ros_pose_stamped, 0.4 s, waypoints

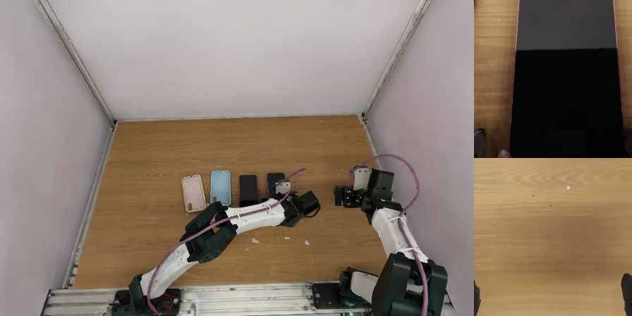R 309 -366 97, 64 1 -77, 1 -100 -1, 88. L 310 -128 16, 61 4 -79, 1 -100 -4, 87. Camera -123 17 952, 57 0 -82, -3 -100 -2
right_pose: {position: {x: 0.3094, y: -0.3658, z: 0.0970}, orientation: {x: -0.941, y: -0.001, z: -0.338, w: 0.005}}
right_gripper: {position: 0.0875}
left_pose: {position: {x: 0.3105, y: -0.1284, z: 0.0158}, orientation: {x: -0.946, y: 0.005, z: -0.324, w: 0.022}}
left_gripper: {position: 0.0873}

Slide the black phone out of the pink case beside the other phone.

right_pose: {position: {x: 0.3094, y: -0.3662, z: 0.0969}, orientation: {x: -0.941, y: -0.001, z: -0.338, w: 0.005}}
right_gripper: {position: 0.0888}
left_pose: {position: {x: 0.3085, y: -0.1355, z: 0.0535}, orientation: {x: -0.941, y: -0.005, z: -0.339, w: -0.009}}
left_gripper: {position: 0.0888}
